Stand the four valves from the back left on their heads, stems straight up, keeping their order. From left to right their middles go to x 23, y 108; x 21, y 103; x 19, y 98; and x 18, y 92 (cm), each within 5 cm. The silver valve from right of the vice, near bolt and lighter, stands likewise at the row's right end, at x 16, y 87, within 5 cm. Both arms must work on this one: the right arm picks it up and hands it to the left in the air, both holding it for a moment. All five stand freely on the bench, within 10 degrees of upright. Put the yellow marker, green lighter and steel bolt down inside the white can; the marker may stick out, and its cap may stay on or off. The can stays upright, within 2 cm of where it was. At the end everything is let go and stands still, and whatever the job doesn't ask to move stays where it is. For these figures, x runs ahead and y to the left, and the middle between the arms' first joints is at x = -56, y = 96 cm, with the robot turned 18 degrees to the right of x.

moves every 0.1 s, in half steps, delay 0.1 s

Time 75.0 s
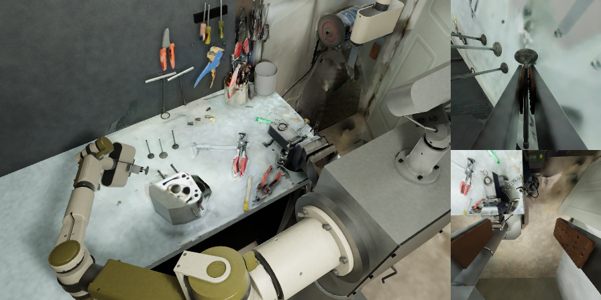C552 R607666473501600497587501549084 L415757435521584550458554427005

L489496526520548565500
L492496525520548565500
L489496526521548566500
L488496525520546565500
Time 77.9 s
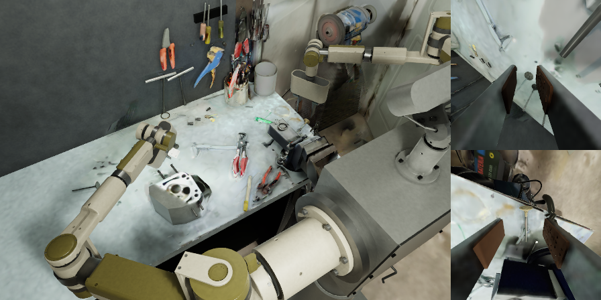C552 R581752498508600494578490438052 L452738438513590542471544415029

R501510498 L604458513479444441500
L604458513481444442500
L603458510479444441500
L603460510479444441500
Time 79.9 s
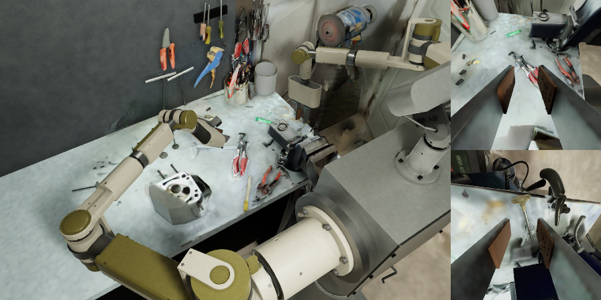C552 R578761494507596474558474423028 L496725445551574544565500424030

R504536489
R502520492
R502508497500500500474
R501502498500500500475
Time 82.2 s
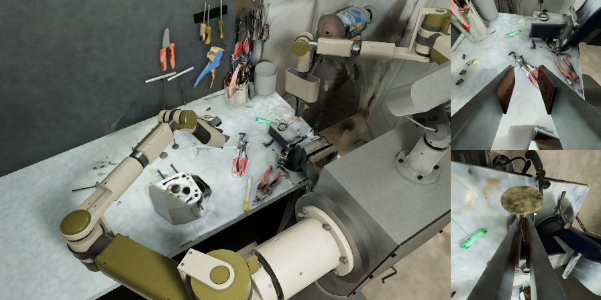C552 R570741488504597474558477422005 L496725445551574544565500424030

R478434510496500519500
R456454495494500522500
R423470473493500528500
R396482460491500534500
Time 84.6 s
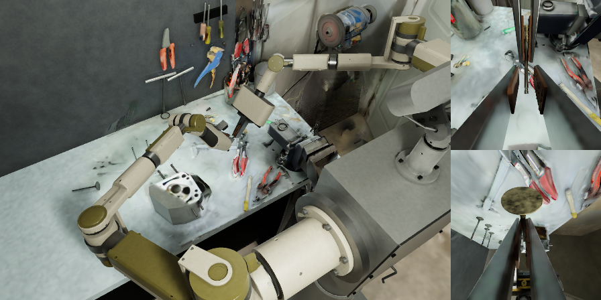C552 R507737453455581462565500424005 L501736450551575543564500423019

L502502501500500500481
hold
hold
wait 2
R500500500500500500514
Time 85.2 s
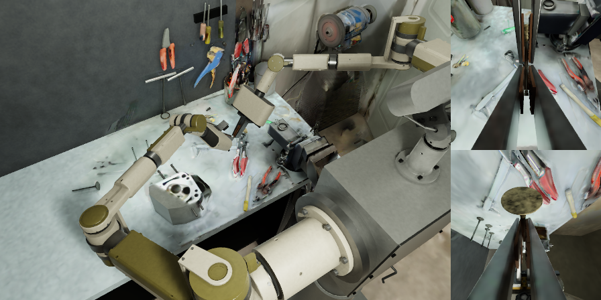C552 R507737453455581462565500424005 L501736450551575543564500423005

R500500500500500500514
R500500500498500499505
hold
hold
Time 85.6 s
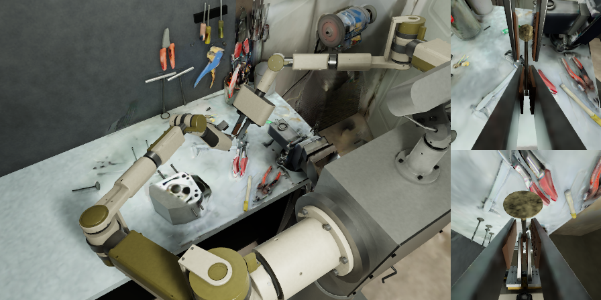C552 R507737455456581462565499424018 L501736450551575543564500423005

hold
R515472514500500500515
R531446525500500500515
R550452541500500500511
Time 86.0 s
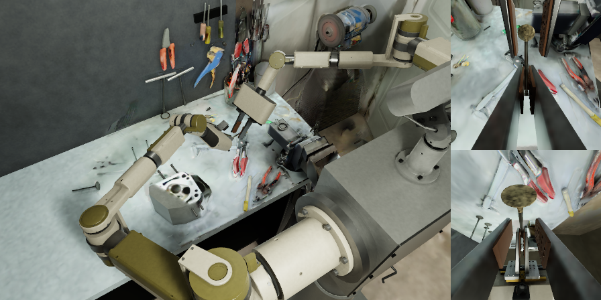C552 R510731456456581461565499424033 L501736450551575543564500423005

R562466548500500500508
R572474554500502500506 L480504511497512521496
R581480559 L457508521493524543496
R549490538 L451502532495530553496
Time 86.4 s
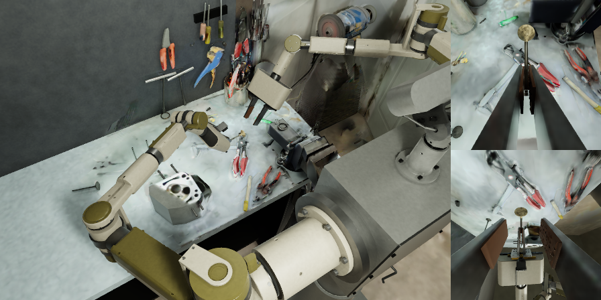C552 R525725467456581461565499424044 L497738451542583536556507418005

R512498512 L448506532493532559496
L449506535492532560496
L449504535492532560496
L447504534493534559496
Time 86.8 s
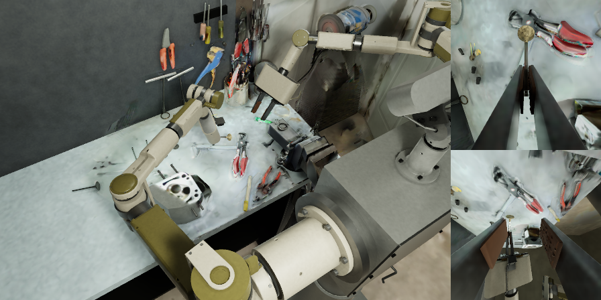C552 R528725469456581462564499424044 L483740458507597524527521406005

L450506533493534559496
L450506533493532559496
L447506534493532559496
L448506532492532560496
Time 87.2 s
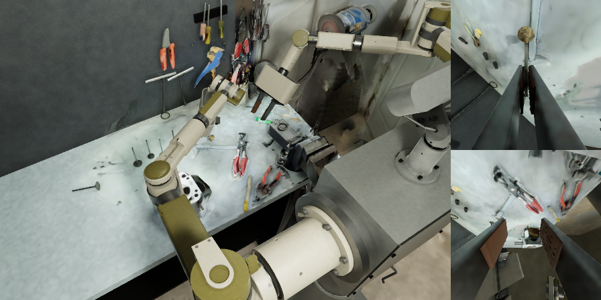C552 R528725469456581462564499424044 L469740466468592523491521403005

L449510531491532559496
L455510529493530556496
L456508527492528553496
L473524514494518534496
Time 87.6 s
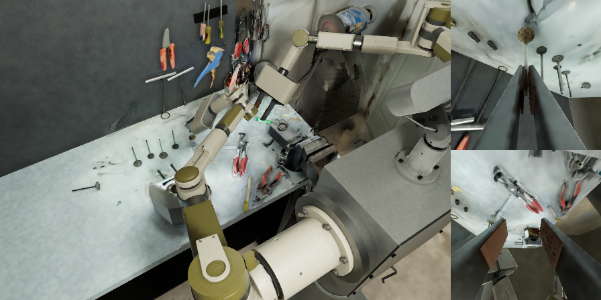C552 R528725469456581462564499424044 L457741473436571529463504407005

L485534505497508517496
L495528504499504506496
L501522498
L503510499
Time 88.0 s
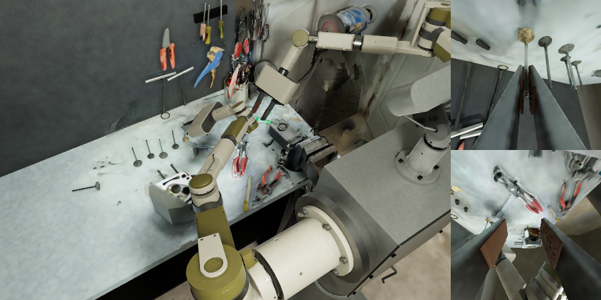C552 R528725469456581462565499424044 L456747473432567530459500409005

hold
hold
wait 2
R542508520507502492500 L500510500500500500506
R582514542511504486500 L500520500
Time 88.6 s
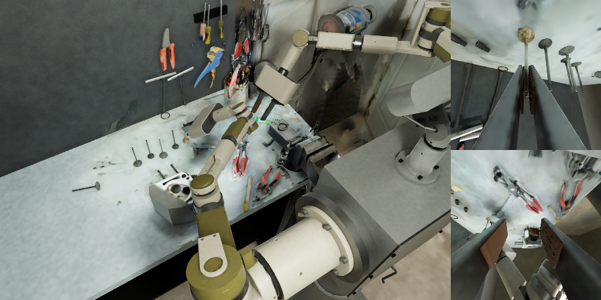C552 R530726468458583463565499424044 L456748474432567530459500409005

R606516556512506484500 L501514498500500500514
R618518563515508483500 L501504498500500500510
R622526553516508481500 L520476489500500500507
R625534548517508480500 L544452480500500500506
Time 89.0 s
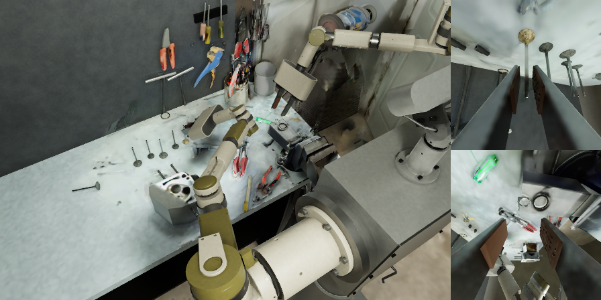C552 R554729481468591475561499421044 L458749472432567530459499409019

R603538526513508482495 L532456473499502497508
R579540505510506487495 L513458466498502496506
R554542490508504491492 L479458446495504492507
R541544485505504491492 L451460429494506487505
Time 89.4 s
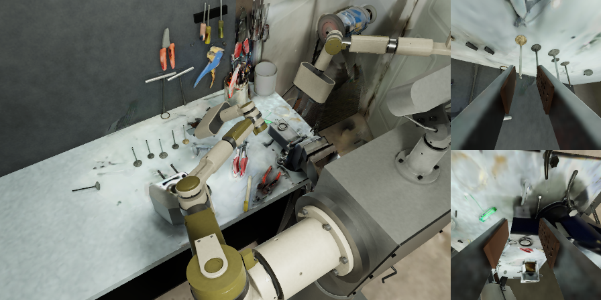C552 R572738484477596484557500418036 L463739464436570530456499410031

R529556478504502493494 L433456416493506484507
R519566472 L427454411491506483506
R509566468 L424452409490508485507
R505562473 L427452408490506485506
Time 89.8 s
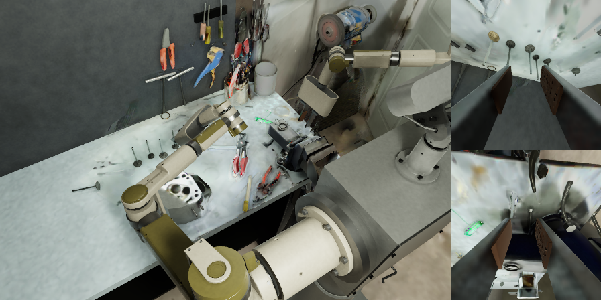C552 R576751479480597486556500417031 L449730445447580528451499413042

R501542479 L428452406491506483508
R500522488 L429452407491506483506
R500510496 L423450406491504483507
L428452409491506483506
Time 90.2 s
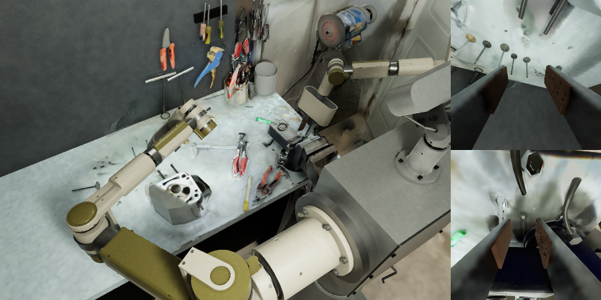C552 R577757476480597486556500417031 L435720425460588524447499415053

L431456415492506486506
L438458420492504486505
L465476456495500492500
L487492490
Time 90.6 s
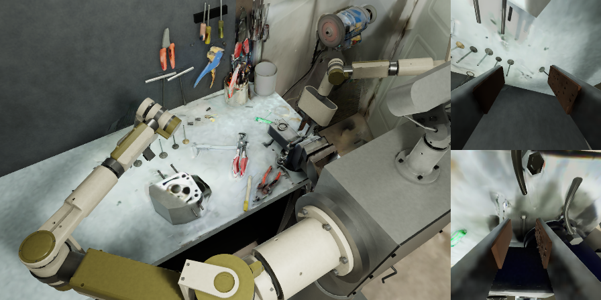C552 R577757476480597486556500417031 L423711410469593521444500417059

hold
hold
hold
R493518496500502500490
R488534493500504500490
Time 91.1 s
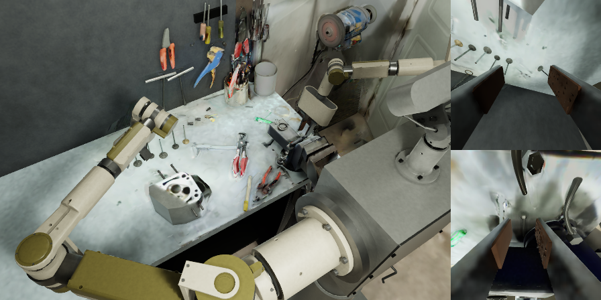C552 R576758476480597487555500417025 L424711410469593521444500417059

R491534492500502500495
R494528494
R496520495
R498512496
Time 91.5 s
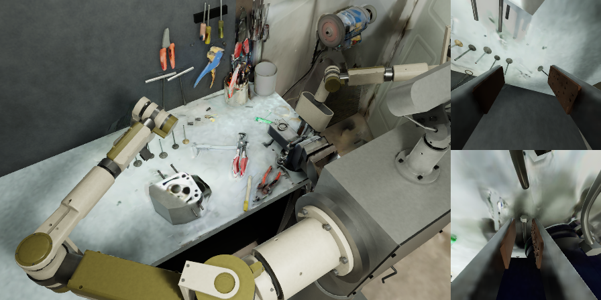C552 R575764475480597487555500416021 L424711410469593521444500417059

R499506497
hold
hold
hold
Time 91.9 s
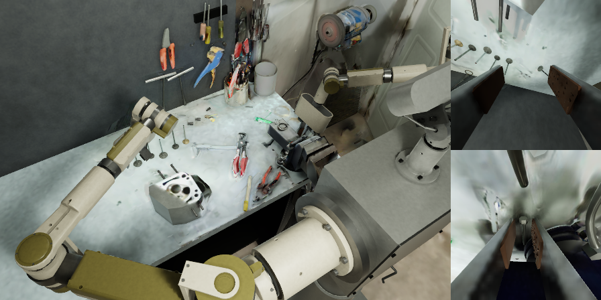C552 R575765475480597487555500416021 L424711410469593521444500417059

R498506499
R497512498
R499512497
R500510500
R500506500500500500479
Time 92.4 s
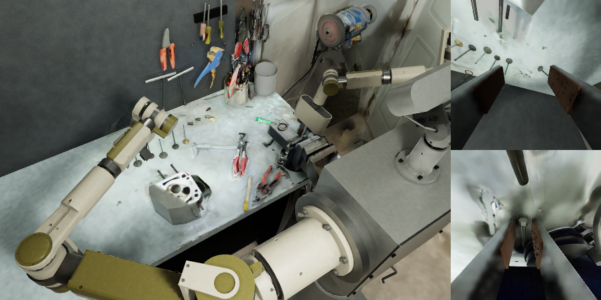C552 R574767475480597487554500416021 L424711410469593521444500417059

R498502499500498500479
R499500502501498498490
R500500500500500500490
R500500500500500500490
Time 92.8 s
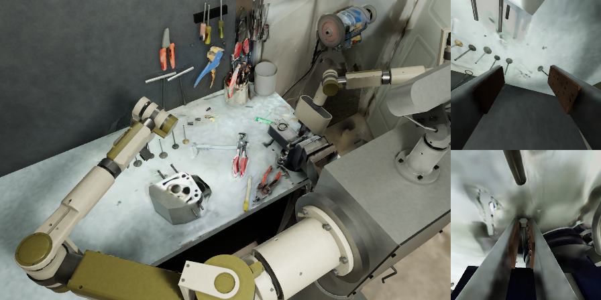C552 R574767475480597487555500416010 L424711410469593521444500417059

hold
hold
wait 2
R510486511500500500506
R517472519
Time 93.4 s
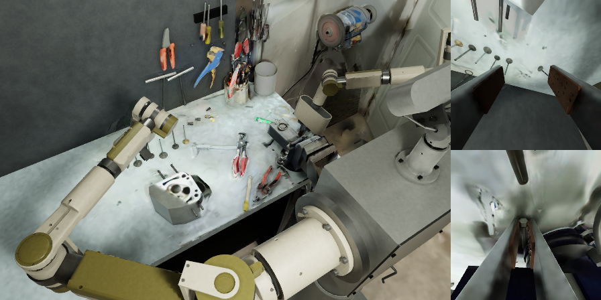C552 R575766474480597486555499417011 L424711410469593521444500417059

R514454536
R509440547503498499500
R489428566510486499500
R470422582518474497500
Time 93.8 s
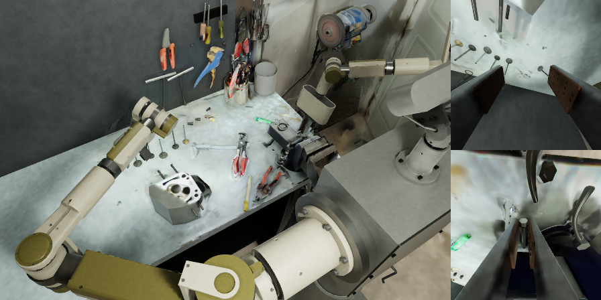C552 R578755485483598488559501419011 L424711410469593521444500417059

R459422594528460496500
R452424597535448495500
R455436592542440492500
R461450582545432491500
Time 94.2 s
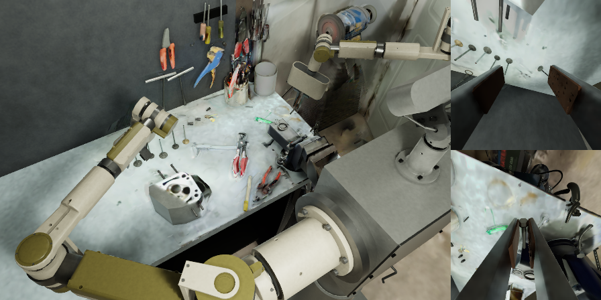C552 R568739506488599508585515450011 L424711410469593521444500417059

R465454579545430491500
R466456577546434490500
R466458577546434490500
R466460577545432491500
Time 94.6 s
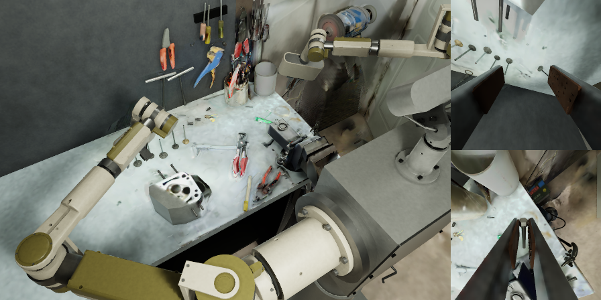C552 R561730523483592535599515508011 L424711410469593521444500417059

R471462573544434493500
R473462573542436492500
R477480563527460493500
R477496551514484496500
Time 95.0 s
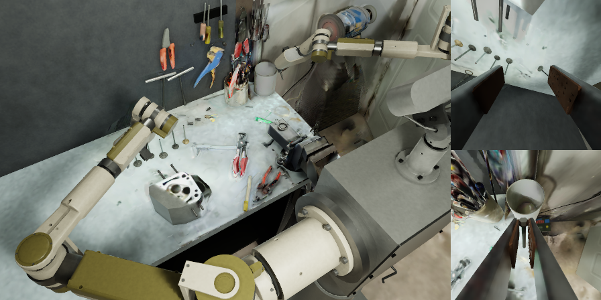C552 R555722539469581550586501552011 L424711410469593521444500417059

R483502532505494499500
R487504513
R494502506
hold
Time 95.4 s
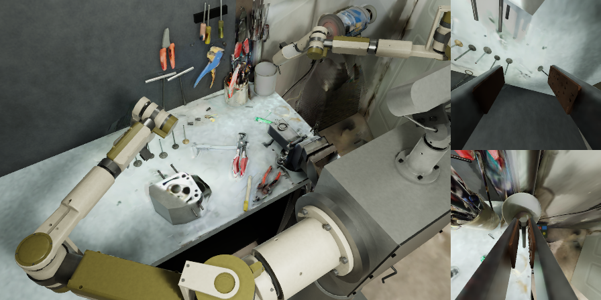C552 R552722544468580551584499554011 L424711410469593521444500417059

hold
hold
R477504528497500498500
R456506555495500497500
R451520555495500497500
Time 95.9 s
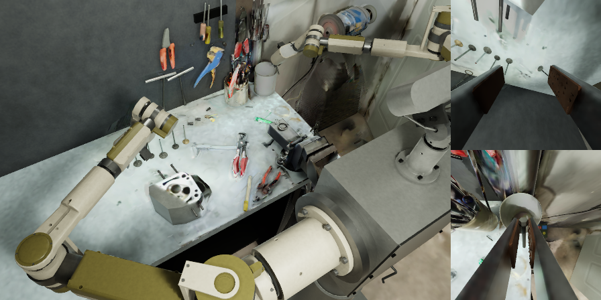C552 R548724550469582549584499554011 L424711410469593521444500417059

R456530551495500497500
R470552524
R488568509
R496582500
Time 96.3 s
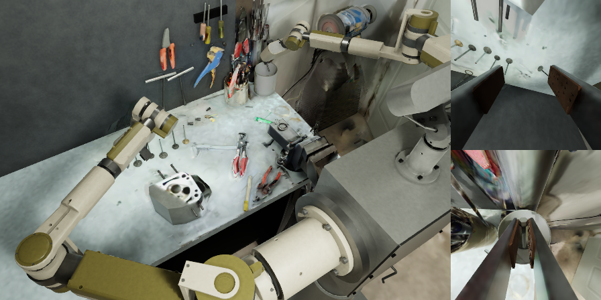C552 R541733557470583547584500555011 L424711410469593521444500417059

R499584497
R497572498
R496558502
R495536501
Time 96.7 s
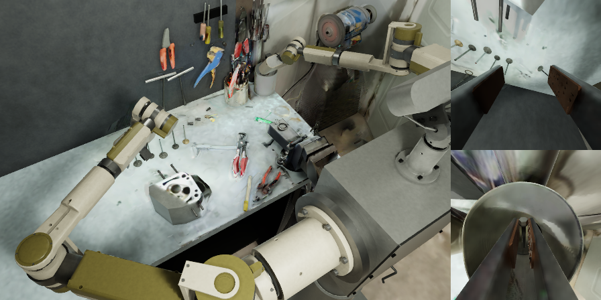C552 R541749558470583547584500555011 L424711410469593521444500417059

R499520502
R498508499
hold
hold
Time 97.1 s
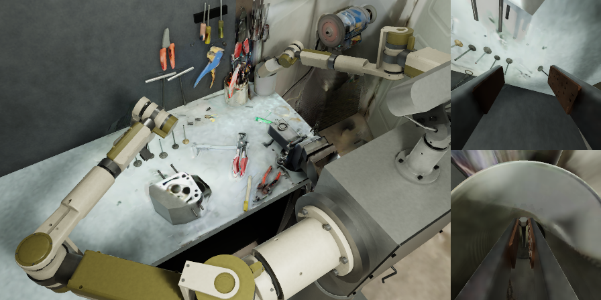C552 R540751558470583547584500555011 L424711410469593521444500417059

hold
hold
R500500500500500500514
R500500500500500500505
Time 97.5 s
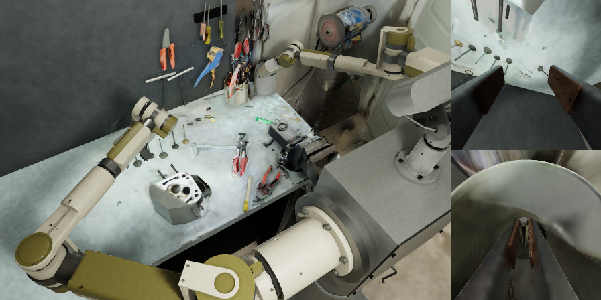C552 R540751558470583547584500555020 L424711410469593521444500417059

hold
hold
R504466493
R509432484
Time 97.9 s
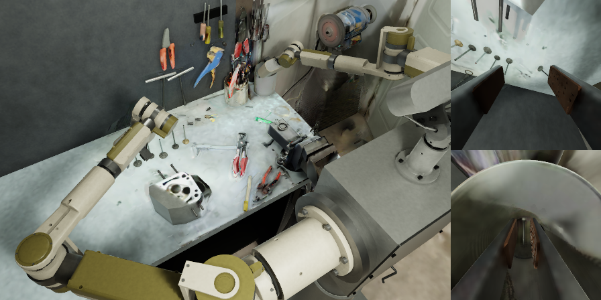C552 R539750555469584545583500555016 L424711410469593521444500417059

R512418484
R518416490
R510432483499508502500
R510448483498516503500
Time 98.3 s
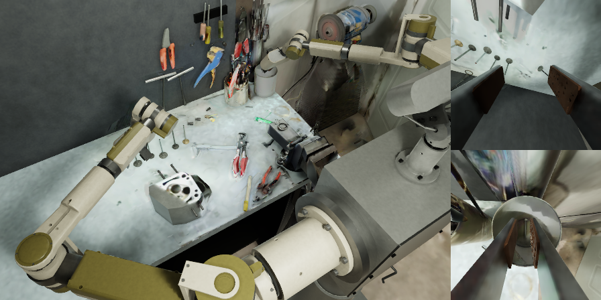C552 R542733552471583547585501552016 L424711410469593521444500417059

R504470470490536508500
R501484459486556512500
R494492448483568513500
R495500441480576514500
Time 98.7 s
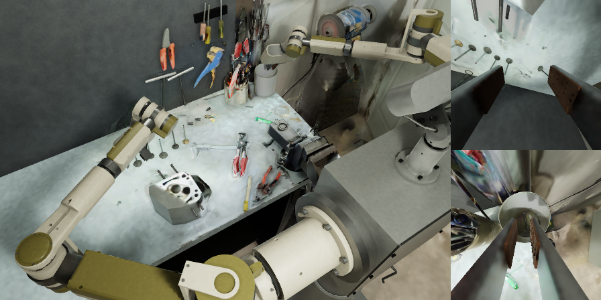C552 R545729544484587547599512512016 L424711410469593521444500417059

R492506439482576515500
R493512438481578517500
R494516439479576516500
R493518440480572514500
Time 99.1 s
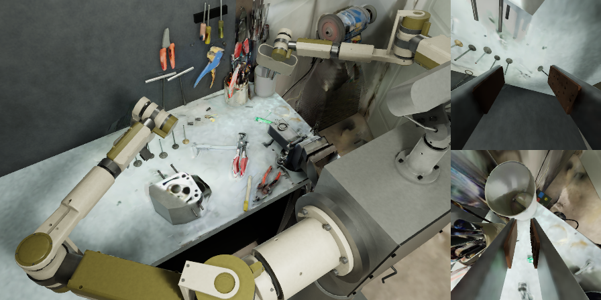C552 R545732531500592538585520451016 L424711410469593521444500417059

R493516449484562511500
R495516458487552511500
R495524449485564514504
R496530440480576514500
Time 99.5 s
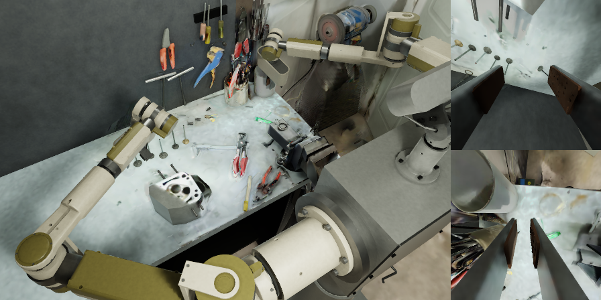C552 R544736520507597525548519414018 L424711410469593521444500417060

R495536437479578516510
R494542439481578517509
R499548443480574514515
R499552446480568514513
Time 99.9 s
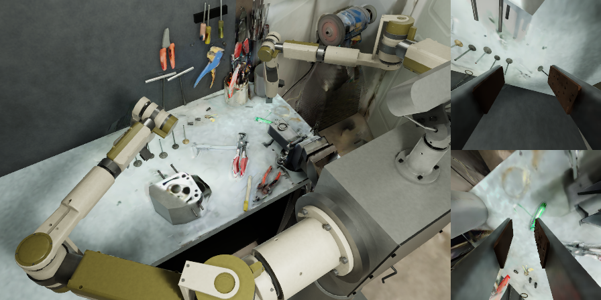C552 R542744506504600506488506401038 L424711410469593521444500417060

R500552468488542509506
R504550486496518502500
R501536494497508501500
R501522498
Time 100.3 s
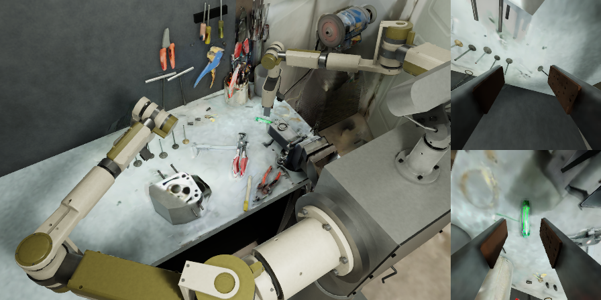C552 R543754502501600499466499406044 L424711410469593521444500417060

R500508500
hold
hold
hold
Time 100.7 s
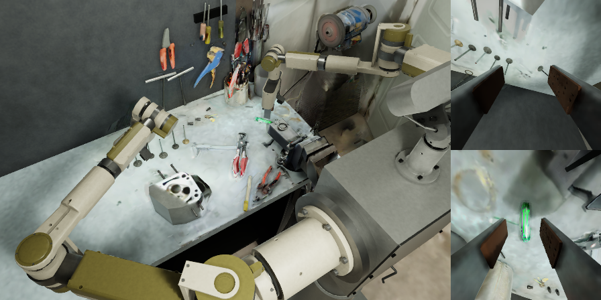C552 R543755502500600499466499406044 L424711410469593521444500417060

R501532498500500500495
R502562497500502500495
R503558495
R500542496
R500526496
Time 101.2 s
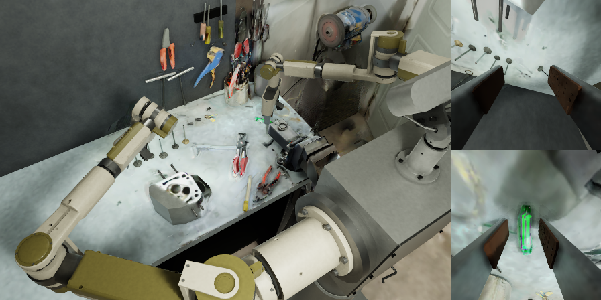C552 R543766502500600499465499406040 L424711410469593521444500417060

R501516498
R500508500500500500495
R499502497500500500495
R499500497500500500494
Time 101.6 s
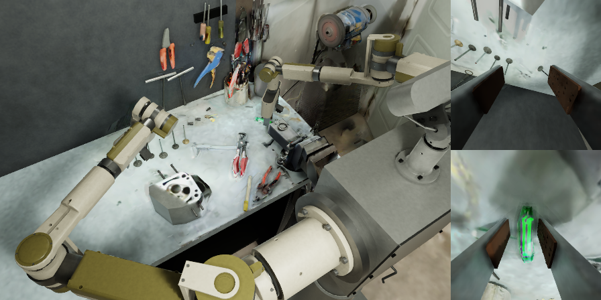C552 R543768501500600499466500406036 L424711410469593521444500417060

R500500500500500500494
R500500500500500500494
R500500500500500500494
R500500500500500500494
